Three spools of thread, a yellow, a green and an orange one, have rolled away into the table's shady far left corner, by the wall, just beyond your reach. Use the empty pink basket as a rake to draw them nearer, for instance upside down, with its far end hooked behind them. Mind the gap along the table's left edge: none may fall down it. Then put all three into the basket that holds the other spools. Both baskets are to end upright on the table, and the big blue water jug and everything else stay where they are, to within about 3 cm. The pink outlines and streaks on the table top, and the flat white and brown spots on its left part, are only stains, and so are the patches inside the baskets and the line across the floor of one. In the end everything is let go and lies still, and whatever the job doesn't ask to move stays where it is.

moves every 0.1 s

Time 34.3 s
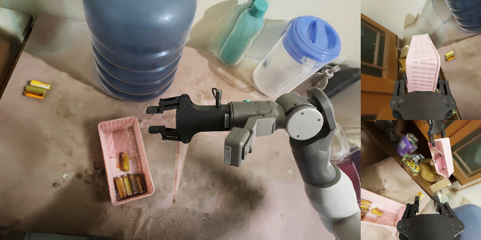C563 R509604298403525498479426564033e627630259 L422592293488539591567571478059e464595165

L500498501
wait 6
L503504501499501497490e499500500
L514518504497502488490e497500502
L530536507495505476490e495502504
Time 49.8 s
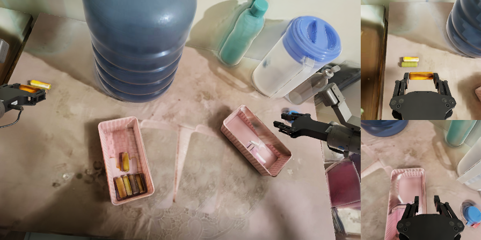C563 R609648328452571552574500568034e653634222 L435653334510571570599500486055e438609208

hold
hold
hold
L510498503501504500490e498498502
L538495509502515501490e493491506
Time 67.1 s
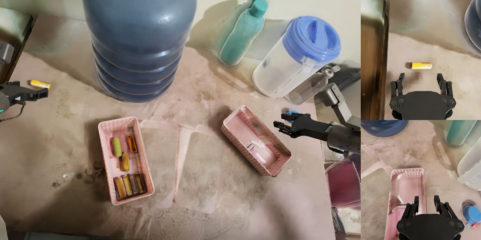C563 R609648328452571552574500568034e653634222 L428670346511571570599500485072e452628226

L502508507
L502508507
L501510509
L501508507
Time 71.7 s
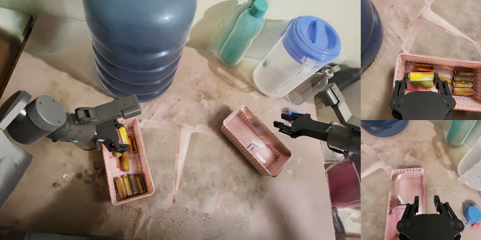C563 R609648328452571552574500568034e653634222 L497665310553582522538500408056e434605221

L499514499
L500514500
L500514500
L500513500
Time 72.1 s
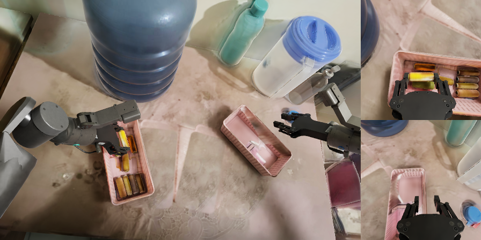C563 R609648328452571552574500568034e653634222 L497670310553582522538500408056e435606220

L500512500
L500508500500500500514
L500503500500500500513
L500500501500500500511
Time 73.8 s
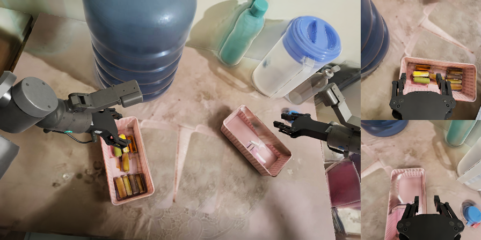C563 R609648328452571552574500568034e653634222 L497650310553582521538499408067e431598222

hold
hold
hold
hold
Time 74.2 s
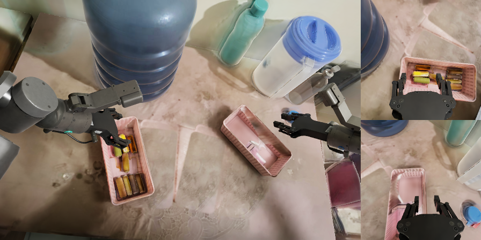C563 R609648328452571552574500568034e653634222 L497650310553582521538499408067e431598222

hold
hold
hold
hold
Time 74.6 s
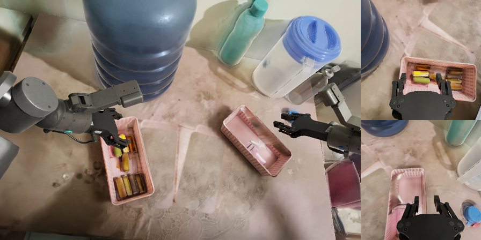C563 R609648328452571552574500568034e653634222 L497650310553582521538500408067e431598222

hold
hold
hold
hold
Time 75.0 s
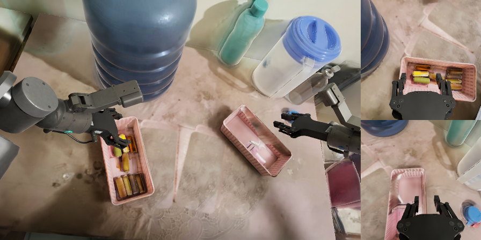C563 R609648328452571552574500568034e653634222 L497650310553582521538500408067e431598222

done
